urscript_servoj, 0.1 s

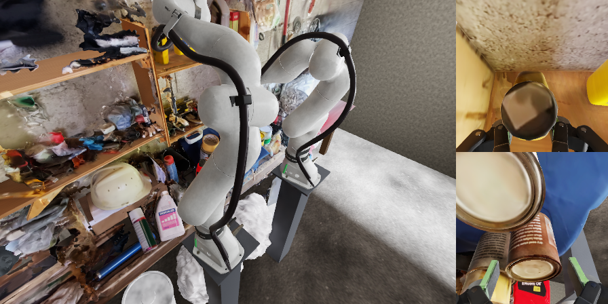R joints -7 -22 26 -167 53 144 48, 322 -169 135, 4 35 -94, -96 -26 -14, 86. L joints 23 -27 -41 -102 4 122 -22, 530 86 665, 71 11 -70, 8 -99 -8, 39. Camera -425 614 976, 54 -52 -66, -69 -72 0
servoj([-0.1296, -0.3815, 0.4608, -2.9165, 0.9329, 2.5162, 0.8457]) # right
rq_move(0) # right
servoj([0.4099, -0.4789, -0.7077, -1.7853, 0.0679, 2.1275, -0.3847]) # left
rq_move(138) # left

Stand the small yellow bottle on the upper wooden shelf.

servoj([0.4099, -0.4789, -0.7077, -1.7847, 0.0679, 2.1256, -0.3847]) # left
rq_move(195) # left
